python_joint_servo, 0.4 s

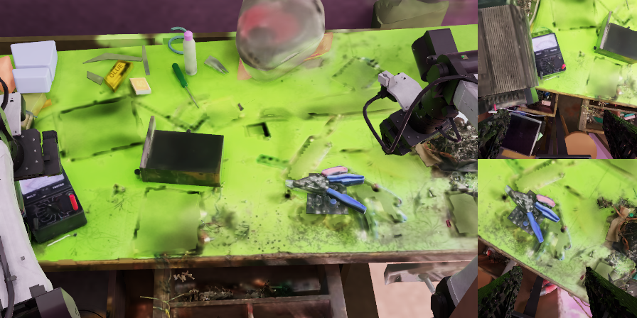R joints 0 82 80 -71 -7 -21, 300 -288 213, 29 12 -95, 37 -93 0, 66. L joints 13 77 98 -83 7 10, 279 356 314, 47 -1 -88, 2 -100 2, 94. Camera -331 129 1040, 61 -11 -78, -18 -98 0
right.servo_j([-0.001, 1.433, 1.404, -1.246, -0.117, -0.374])
right.gripper.move(0.066)
left.servo_j([0.230, 1.350, 1.705, -1.447, 0.125, 0.176])
left.gripper.move(0.094)

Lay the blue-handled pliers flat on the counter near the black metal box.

right.servo_j([0.107, 1.584, 1.351, -1.115, -0.123, -0.504])
right.gripper.move(0.057)
